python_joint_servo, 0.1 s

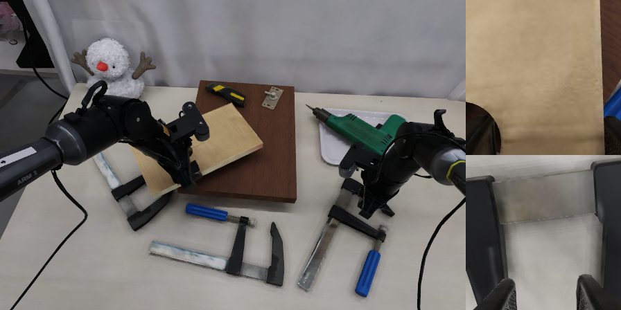R joints -1 116 -79 1 59 -59, 378 -305 63, -3 1 -100, 86 -52 -3, 29. L joints -24 109 -81 -15 49 42, 382 87 138, 20 -30 -93, -83 -55 0, 53. Camera 90 -34 664, 53 6 -85, 11 -99 0
right.servo_j([-0.012, 2.028, -1.377, 0.014, 1.023, -1.038])
right.gripper.move(0.029)
left.servo_j([-0.418, 1.901, -1.407, -0.270, 0.860, 0.734])
left.gripper.move(0.053)

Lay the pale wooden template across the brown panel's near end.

right.gripper.move(0.028)
left.servo_j([-0.455, 2.031, -1.575, -0.362, 0.983, 1.072])
left.gripper.move(0.012)
